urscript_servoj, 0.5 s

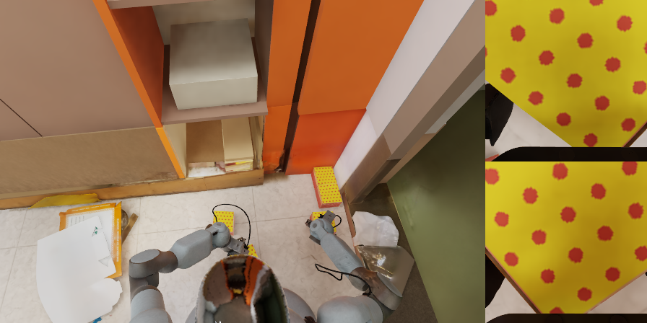R joints -46 54 -10 64 97 -16 46, 419 -411 29, 24 -22 -94, -67 -74 0, 92. L joints 18 -71 63 -60 8 5 47, 325 2 30, -16 -28 -95, -84 54 -2, 92. Camera 43 -9 1541, 48 -3 -88, -10 -99 -2
servoj([-0.8041, 0.9354, -0.1787, 1.1156, 1.6905, -0.2746, 0.8014]) # right
rq_move(0) # right
servoj([0.3084, -1.2368, 1.0917, -1.0386, 0.1446, 0.0913, 0.8147]) # left
rq_move(0) # left

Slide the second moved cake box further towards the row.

servoj([-0.7600, 0.9282, -0.1840, 1.0363, 1.6678, -0.3153, 0.7355]) # right
servoj([0.3539, -1.4539, 1.1010, -0.9504, 0.2767, 0.0712, 0.7363]) # left
